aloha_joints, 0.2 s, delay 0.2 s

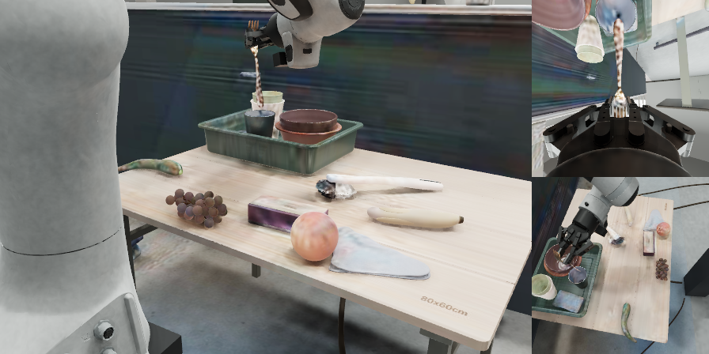R joints -27 27 35 -110 90 136 4, 700 201 271, 45 84 -29, -88 48 3, 25. Camera -266 -377 363, 81 47 -35, 50 -87 0
[-0.464, 0.477, 0.606, -1.920, 1.579, 2.369, 0.072, 0.29]

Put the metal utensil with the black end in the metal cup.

[-0.480, 0.471, 0.628, -1.935, 1.670, 2.373, -0.019, 0.00]
